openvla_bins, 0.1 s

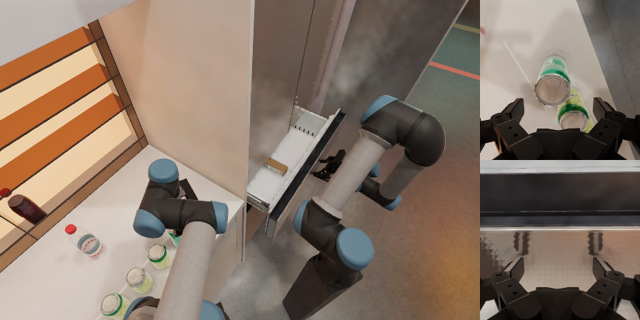R 404 36 1428, -67 -1 74, 56 -66 50, 85. L -229 216 929, -10 65 75, 51 68 -53, 85. Camera 1313, 0 -61 -79

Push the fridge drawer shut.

124 126 130 128 128 128 255 129 127 126 126 126 130 255
